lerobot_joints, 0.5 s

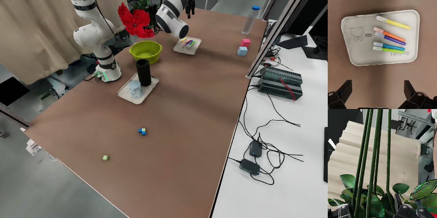R joints -19 6 34 -123 52 58 -66, 232 -238 408, -89 46 -4, 17 24 -96, 64. L joints -51 -16 3 -142 17 135 121, 358 198 267, 26 0 -97, -1 100 0, 88. Camera 820 -1090 765, -30 50 -81, 87 49 -2
{"right_j1.pos": -19.2, "right_j2.pos": 5.9, "right_j3.pos": 34.4, "right_j4.pos": -123.2, "right_j5.pos": 52.1, "right_j6.pos": 58.4, "right_j7.pos": -65.8, "right_grip.pos": 72, "left_j1.pos": -51.0, "left_j2.pos": -16.0, "left_j3.pos": 3.2, "left_j4.pos": -141.6, "left_j5.pos": 17.0, "left_j6.pos": 134.7, "left_j7.pos": 120.9, "left_grip.pos": 99}

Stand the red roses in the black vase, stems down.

{"right_j1.pos": -28.6, "right_j2.pos": -0.7, "right_j3.pos": 27.3, "right_j4.pos": -129.0, "right_j5.pos": 53.3, "right_j6.pos": 57.0, "right_j7.pos": -30.0, "right_grip.pos": 28, "left_j1.pos": -51.0, "left_j2.pos": -16.0, "left_j3.pos": 3.2, "left_j4.pos": -141.6, "left_j5.pos": 17.0, "left_j6.pos": 134.7, "left_j7.pos": 120.9, "left_grip.pos": 100}
